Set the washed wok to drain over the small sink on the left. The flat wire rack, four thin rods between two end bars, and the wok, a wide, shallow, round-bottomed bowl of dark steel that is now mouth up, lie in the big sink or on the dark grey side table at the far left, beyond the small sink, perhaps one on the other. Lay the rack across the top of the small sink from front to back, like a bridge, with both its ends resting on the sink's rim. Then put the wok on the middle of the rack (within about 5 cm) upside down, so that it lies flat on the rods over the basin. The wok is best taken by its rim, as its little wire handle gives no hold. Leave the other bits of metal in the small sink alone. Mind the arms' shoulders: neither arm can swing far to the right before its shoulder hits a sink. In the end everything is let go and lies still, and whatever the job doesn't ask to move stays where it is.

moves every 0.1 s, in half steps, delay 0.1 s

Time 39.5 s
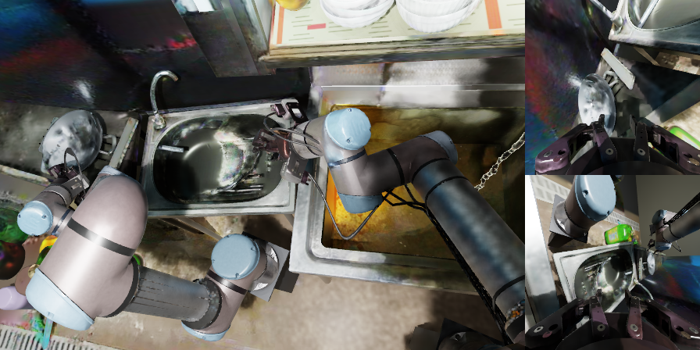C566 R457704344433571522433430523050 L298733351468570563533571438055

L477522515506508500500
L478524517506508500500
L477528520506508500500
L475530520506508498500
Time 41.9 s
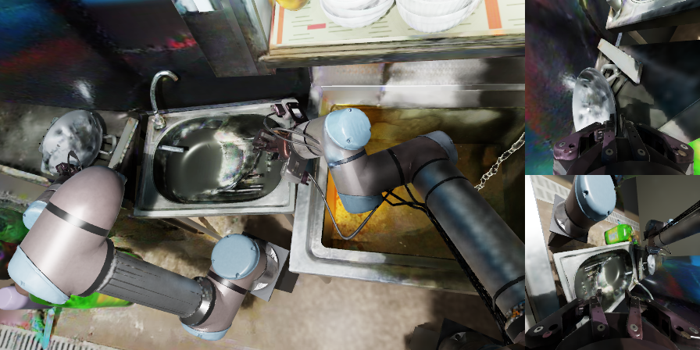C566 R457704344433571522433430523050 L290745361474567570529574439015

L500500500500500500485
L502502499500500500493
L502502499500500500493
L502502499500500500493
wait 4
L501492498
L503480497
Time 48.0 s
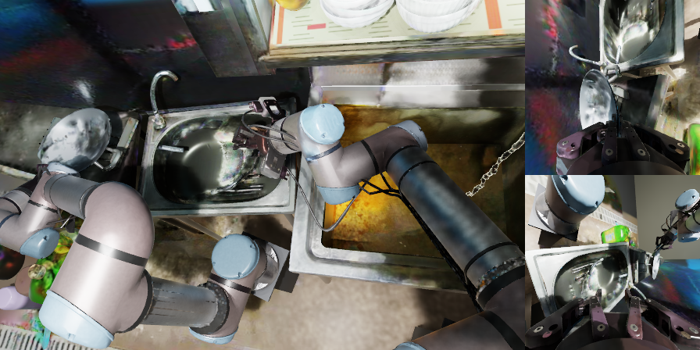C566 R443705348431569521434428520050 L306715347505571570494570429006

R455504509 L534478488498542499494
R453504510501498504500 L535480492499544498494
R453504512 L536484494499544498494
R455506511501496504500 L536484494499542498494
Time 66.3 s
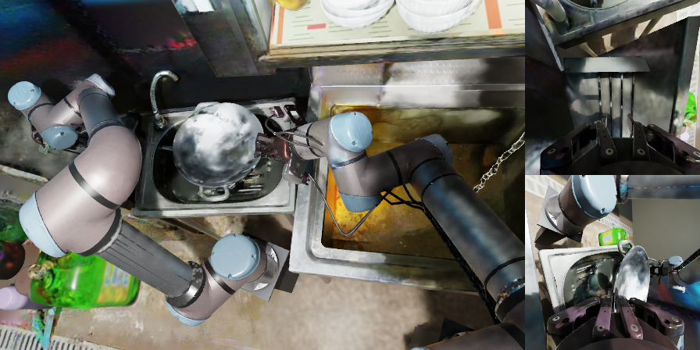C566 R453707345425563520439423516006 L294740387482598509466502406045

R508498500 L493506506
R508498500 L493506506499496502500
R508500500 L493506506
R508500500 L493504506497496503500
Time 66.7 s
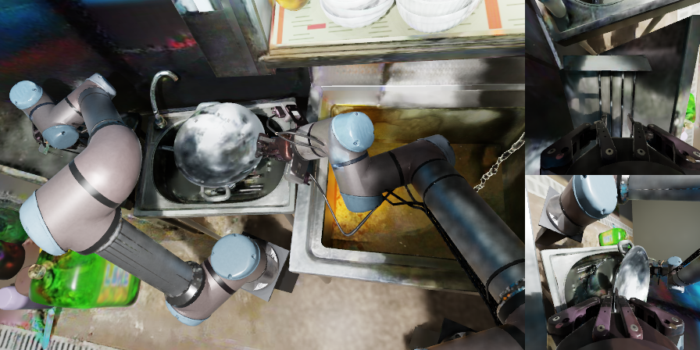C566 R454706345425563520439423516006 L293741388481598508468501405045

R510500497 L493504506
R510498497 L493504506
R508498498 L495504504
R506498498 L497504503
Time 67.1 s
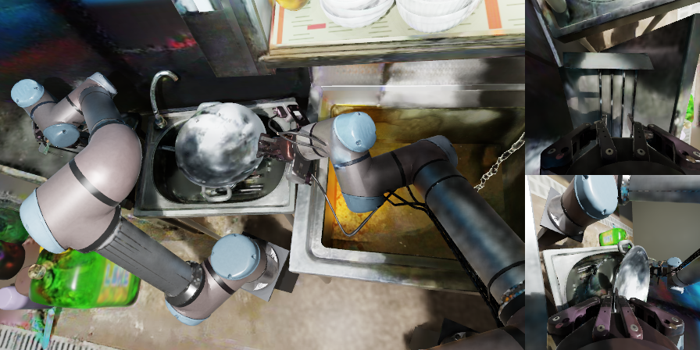C566 R454706345425563520439423516006 L292741388480598507469500405045

hold
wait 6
L498508499
L494518500501500502500
L492524500
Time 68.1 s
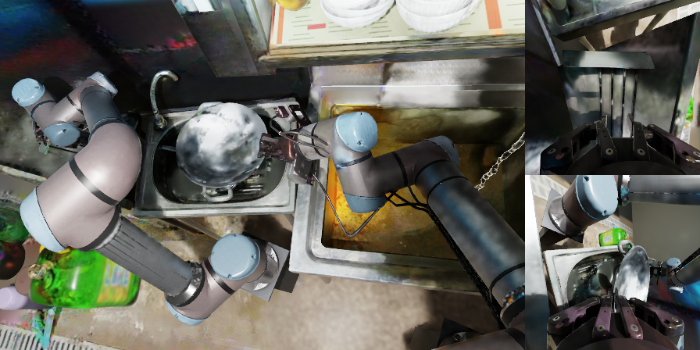C566 R455706345425563520439423516006 L292742389479598506469500405045

L492528500
L491530498
L491528498
L491526498
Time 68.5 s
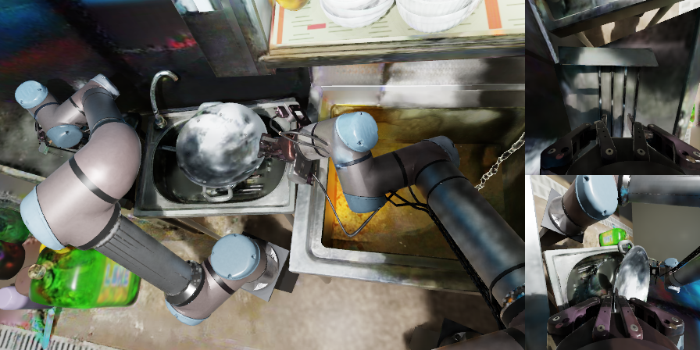C566 R455706345425563520439423516006 L291744389479598507469500405045

L492524500
L494522500
L494520500
L496518499
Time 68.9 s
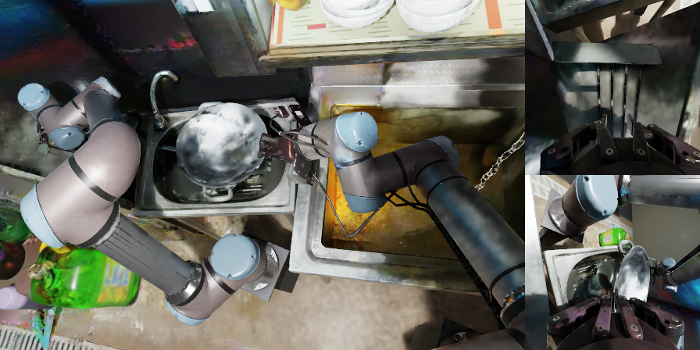C566 R455706345425563520439423516006 L290748389479597507469500405045

L496518499
L496516499
L496514499
L496512499
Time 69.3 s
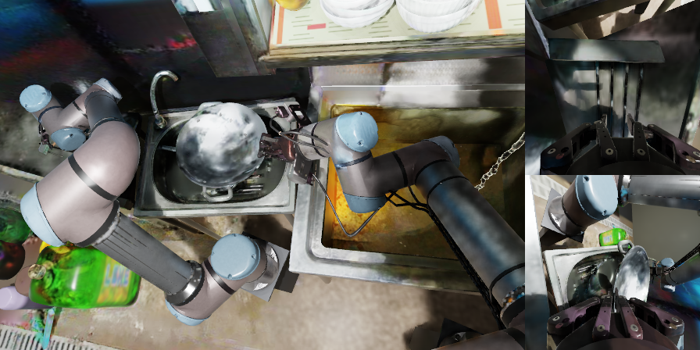C566 R455706345425563520439423516006 L290750389479597507469500405045

L498510499
L498508499
L498508499
L498508499
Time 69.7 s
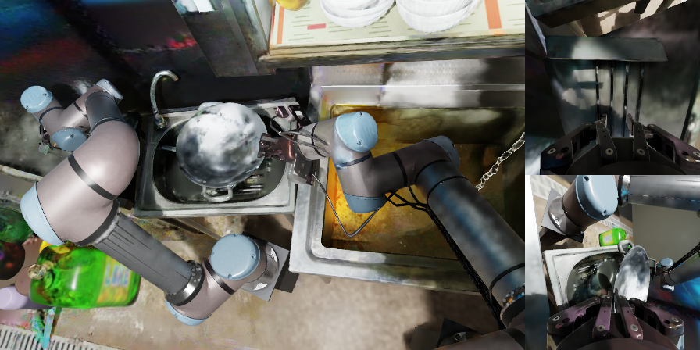C566 R455706345425563520439423516006 L289751390479597507469500405045

L498510499
L498510499
L498510499
L499510498
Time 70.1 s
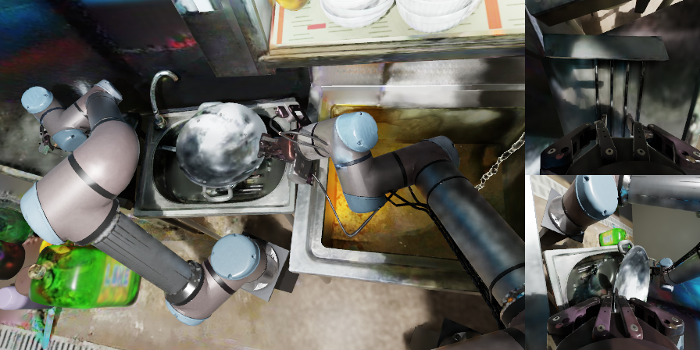C566 R455706345425563520439423516006 L289752390479597507469500405045

L499510498
L499510498
L498508499
L498508499
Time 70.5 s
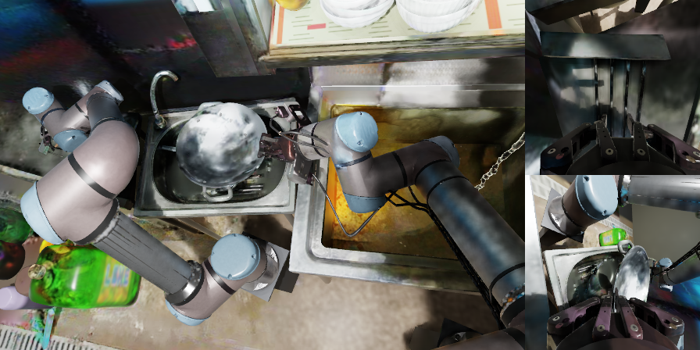C566 R455706345425563520439423516006 L289753390479597507469500405045

L499506498
L499504498
L499502498500500500460
L499502498500500500460
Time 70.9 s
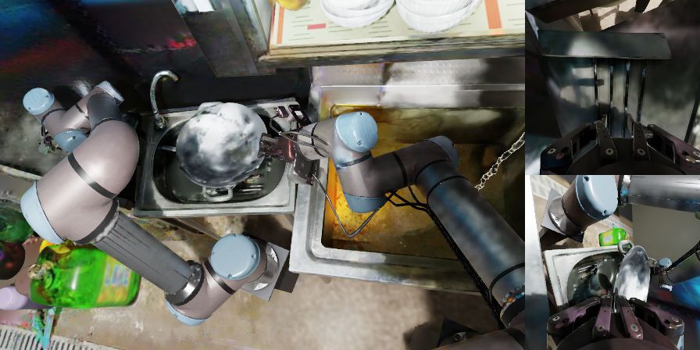C566 R455706345425563520439423516006 L289753390479597507469500405045

L499502498500500500460
hold
L500502500500500500464
L500502500500500500464
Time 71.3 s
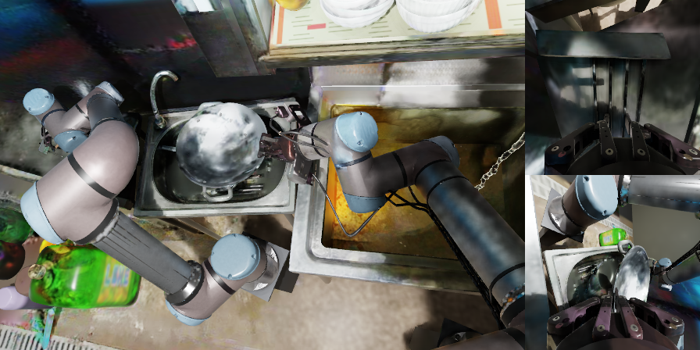C566 R455706345425563520439423516006 L288753389478597507469500405036

L502502499500500500464
hold
hold
hold
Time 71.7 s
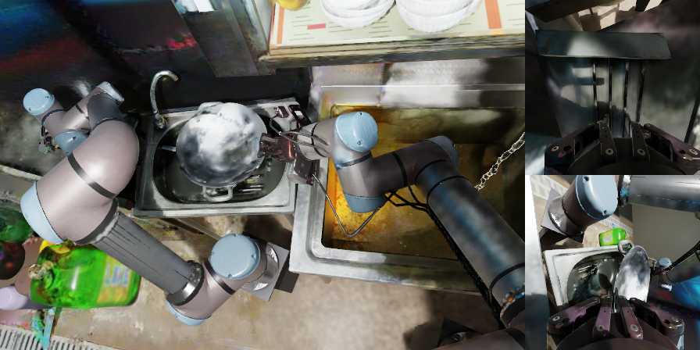C566 R455706345425563520439423516006 L288753389478597507469500405036

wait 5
L503490497
L505478496
L508466493
L508454493
L507446496
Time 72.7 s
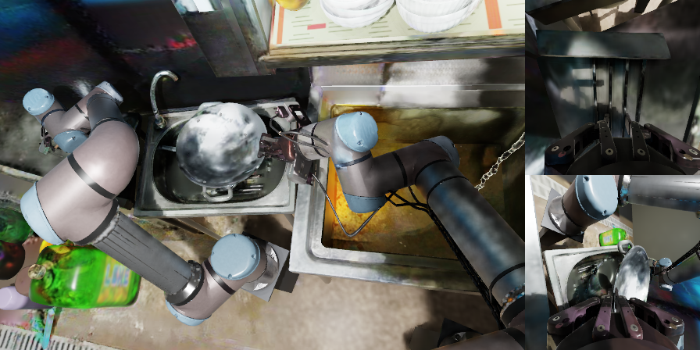C566 R455706345425563520439423516006 L289752389479598506469499405036

L507444496
L508442498
L508448498
L510448497
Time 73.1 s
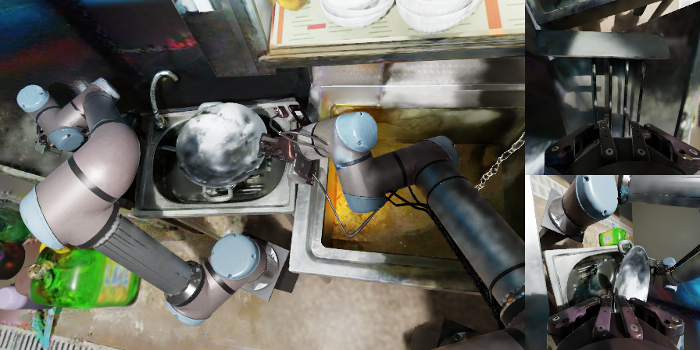C566 R455706345425563520439423516006 L290747388479598506469499405036

L511448495
L514448492
L516446489
L516446489
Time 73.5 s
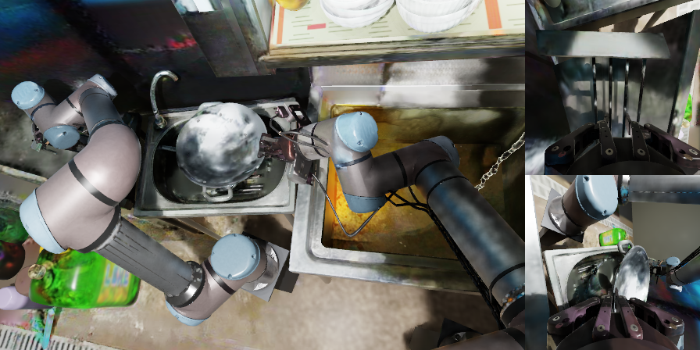C566 R455706345425563520439423516006 L291742387479598506469499405036

L517448489
L517450487
L517454489
L512464492
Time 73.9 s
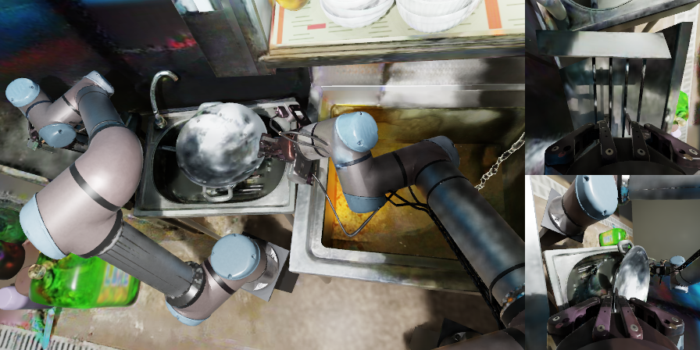C566 R455706345425563520439423516006 L293736385479598506469500405036

L509474495
L505482496
L502488499
L502490499
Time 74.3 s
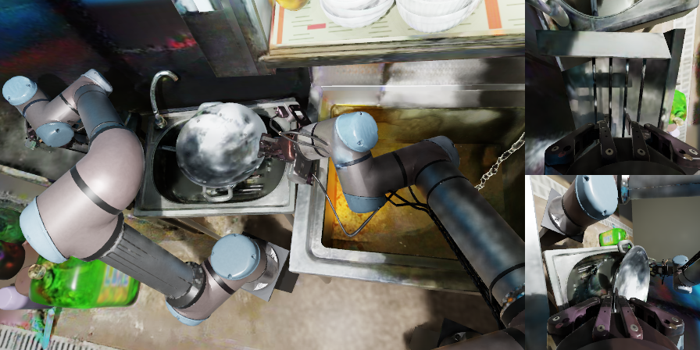C566 R455706345425563520439423516006 L294733384479598506469500405036

L500492500
L500494500
hold
hold
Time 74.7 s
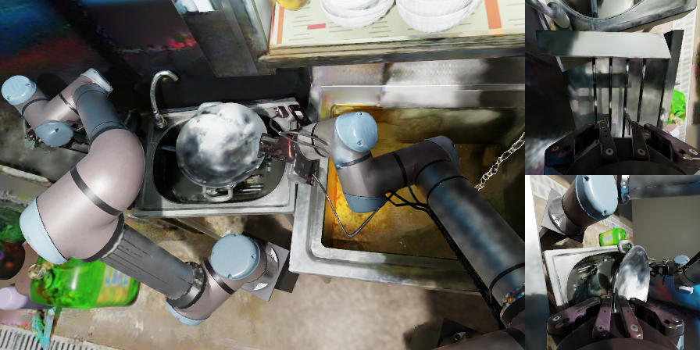C566 R455706345425563520439423516006 L295732384479597506469500405036

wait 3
R506500498 L509498495
R510500499 L519496488500504500490
R516500497 L528494481
R520498496500502500494 L534492475500508500490
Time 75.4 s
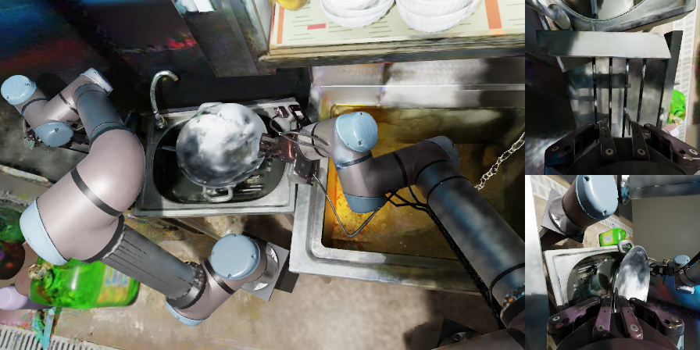C566 R455706344425563520439423516006 L295732384478597507469500405036

R522498496 L538492474500508500490
R524498495 L540490473500510500490
R524498495 L542490473500510500490
R524498495 L541490471500510500490
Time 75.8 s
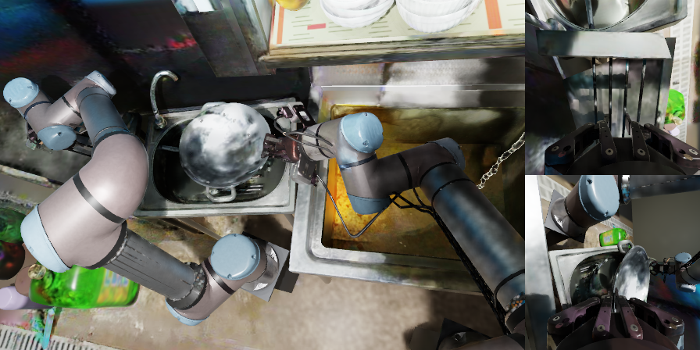C566 R458706344425563521439423517006 L299730381478597507466500406036

R520498496 L535492477500508500490
R519498494 L535492477500508500490
R519498494 L535492477500508500490
R522498496 L536492475500508500490
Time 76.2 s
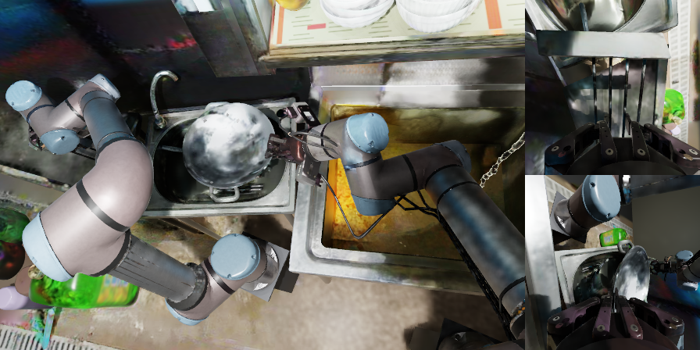C566 R460706344425563521439423517006 L303729378479597508463499407036

R524498495 L538492474499510498490
R524498495 L540492472499510498490
R524498495 L540490472499510498490
R524498495 L541492471500512500490
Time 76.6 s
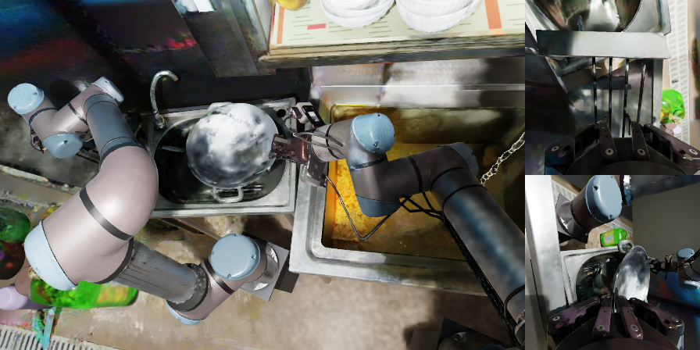C566 R463706343425563521439423517006 L308727375479597509459500409036

R524498495 L541492471500512500490
R520498496 L535494477500510500490
R519498494 L535492477500510500490
R519500494498502501494 L535492477500510500490
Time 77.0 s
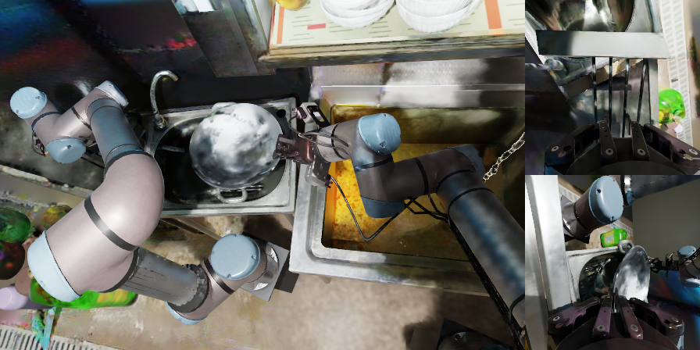C566 R465706342425563521439423517006 L312726372479597510455499410036

R522500496 L539492476500512500490
R522500496 L540492473500512500490
R524498495 L542492473499514498490
R524498495 L542492473499514498490
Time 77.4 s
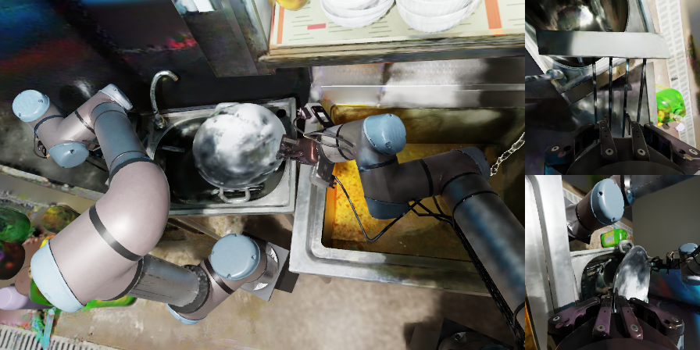C566 R468706342425563521439423518006 L317725369480597511451499413036

R524498495 L541492471499514498490
R524498495 L541494471499514498490
R520500496 L534496475500512500490
R520500496 L535496477500512500490
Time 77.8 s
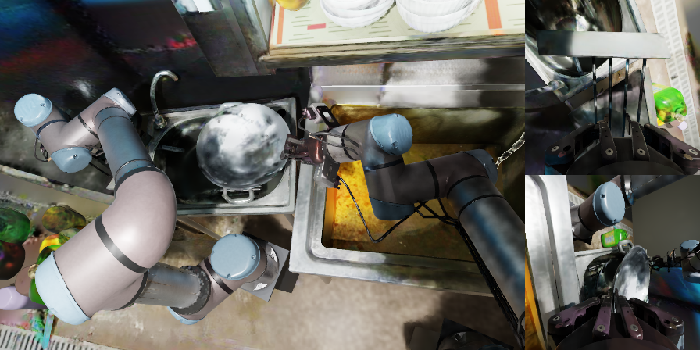C566 R470705341425563521439423518006 L321723366481597512446500416036

R520500496 L537496476500512500490
R522498496 L539494476500514500490
R522498496 L543494475500516500490
R524498495 L543494475499516498490
